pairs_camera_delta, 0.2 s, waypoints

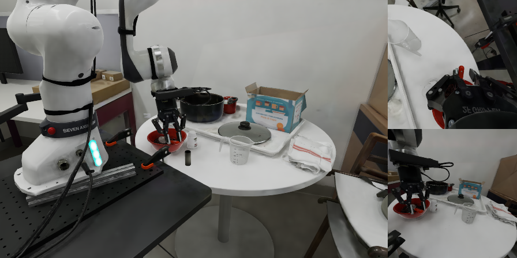R -74 41 886, 21 98 1, -88 19 -43, 39. Camera 482, 0 -91 -40

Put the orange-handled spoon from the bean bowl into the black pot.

position x=+5 y=+3 z=+7 rotation rx=-0.2 ry=+0.0 rz=-0.2 grip=+1
